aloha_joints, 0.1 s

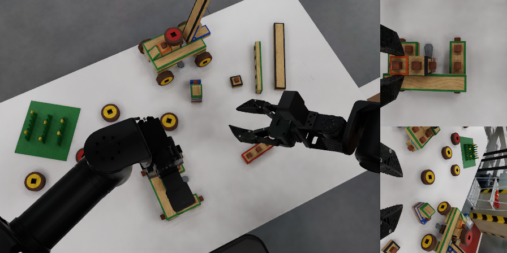R joints -20 -82 51 -117 -64 6 2, 450 -244 124, 63 52 -57, 64 -77 0, 47. L joints -74 16 -90 -82 -22 -23 -81, 416 -30 90, 1 0 -100, 0 100 0, 31. Camera 221 -8 1004, 28 -13 -95, -43 -90 0
[-1.298, 0.287, -1.576, -1.428, -0.391, -0.401, -1.410, 0.33, -0.341, -1.439, 0.898, -2.039, -1.109, 0.113, 0.031, 0.50]

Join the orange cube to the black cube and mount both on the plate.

[-1.296, 0.285, -1.578, -1.423, -0.393, -0.403, -1.405, 0.00, -0.341, -1.439, 0.898, -2.039, -1.109, 0.113, 0.031, 0.50]
